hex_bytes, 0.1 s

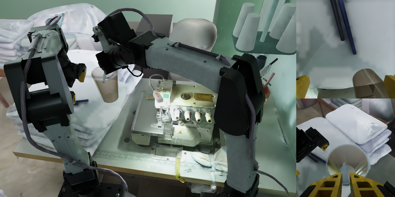R -156 379 595, -51 54 67, 79 -1 61, 8. L -289 494 589, 3 98 19, 15 -19 97, 93. Camera 699, -3 68 73, 100 5 0

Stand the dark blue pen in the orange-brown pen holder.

7EC800813800800800FFF7FE82283B8478087C0000
